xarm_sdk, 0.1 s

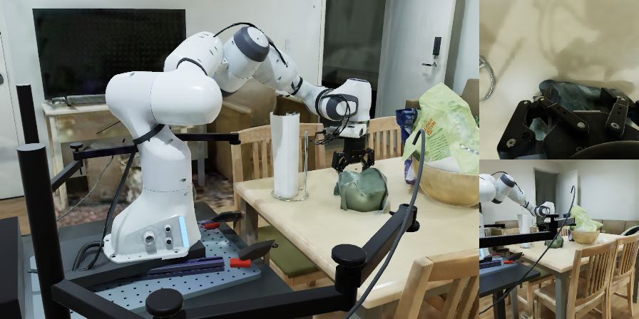R 716 197 39, 2 -1 -100, 98 -18 2, 88. Camera -256 -889 571, 42 85 -31, 90 -44 0
arm.set_servo_cartesian([716.4, 196.7, 38.7, 178.7, 0.3, 79.5])
arm.set_gripper_position(844)

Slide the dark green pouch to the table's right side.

arm.set_servo_cartesian([702.7, 154.0, 39.6, 180.1, 0.5, 79.6])
arm.set_gripper_position(849)
